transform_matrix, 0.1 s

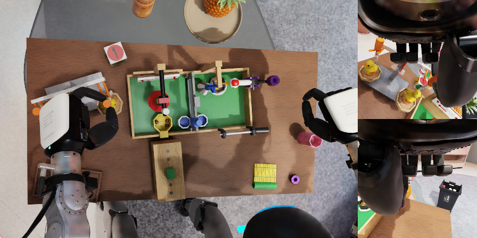R 335 -261 306, 39 12 -91, -88 -24 -41, 0, tips -29 -90 197, -27 -105 208, -11 -72 124, 12 -75 124, 33 -86 130. L 316 220 354, 39 -58 -71, 81 58 -3, 15, tips 3 86 197, 4 118 204, 10 76 122, 32 81 120, 54 87 122. Camera 314 189 1016, -4 -18 -98, 3 -98 18
right matrix: 0.265 -0.880 0.393 0.335 -0.964 -0.238 0.117 -0.261 -0.010 -0.410 -0.912 0.306; gripper: 0.000; thumb: -0.029 -0.090 0.197; index: -0.027 -0.105 0.208; middle: -0.011 -0.072 0.124; ring: 0.012 -0.075 0.124; little: 0.033 -0.086 0.130
left matrix: -0.433 0.811 0.394 0.316 0.565 0.585 -0.582 0.220 -0.702 -0.030 -0.711 0.354; gripper: 0.015; thumb: 0.003 0.086 0.197; index: 0.004 0.118 0.204; middle: 0.010 0.076 0.122; ring: 0.032 0.081 0.120; little: 0.054 0.087 0.122

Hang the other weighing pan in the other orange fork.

right matrix: 0.266 -0.880 0.394 0.335 -0.964 -0.239 0.118 -0.261 -0.010 -0.411 -0.912 0.306
left matrix: -0.431 0.811 0.395 0.316 0.566 0.584 -0.582 0.220 -0.703 -0.028 -0.711 0.354; gripper: 0.000
